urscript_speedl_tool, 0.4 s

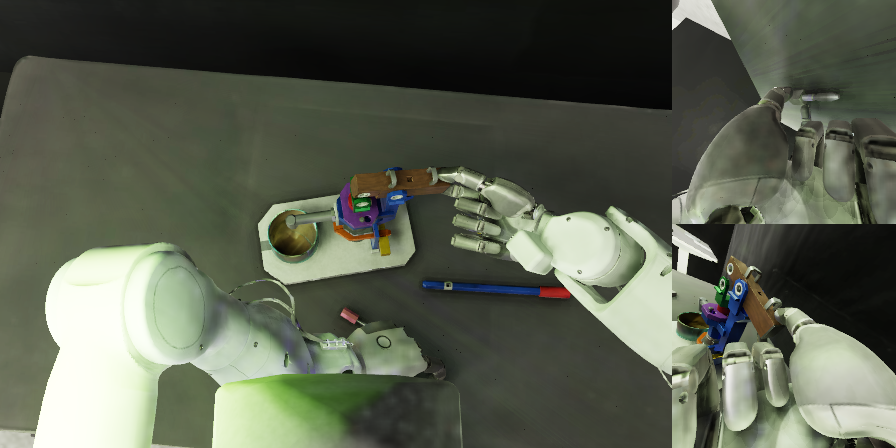R 133 854 314, -91 -22 35, 25 -97 4, 25, tips -50 -74 198, -48 -108 198, -29 -73 101, -9 -77 96, 10 -85 87. L 122 1038 52, 38 87 -32, 65 0 76, 27, tips -45 78 195, -45 114 195, -23 80 98, -2 81 92, 15 86 84. Camera 1053, 0 96 28, 100 0 0

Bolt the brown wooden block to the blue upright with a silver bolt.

speedl(in_tool([0.000, 0.000, 0.000, 0.00, 0.00, 0.00]), a=5) # right
rq_move(255) # right
set_thumb([0.000, 0.000, 0.000]) # right
set_index([0.000, 0.000, 0.000]) # right
set_middle([0.000, 0.000, 0.000]) # right
set_ring([0.000, 0.000, 0.000]) # right
set_little([0.000, 0.000, 0.000]) # right
speedl(in_tool([0.003, -0.001, 0.010, 0.00, 0.00, 0.00]), a=5) # left
rq_move(185) # left
set_thumb([0.000, 0.000, 0.000]) # left
set_index([0.000, 0.000, 0.000]) # left
set_middle([0.000, 0.000, 0.000]) # left
set_ring([0.000, 0.000, 0.000]) # left
set_little([0.000, 0.000, 0.000]) # left
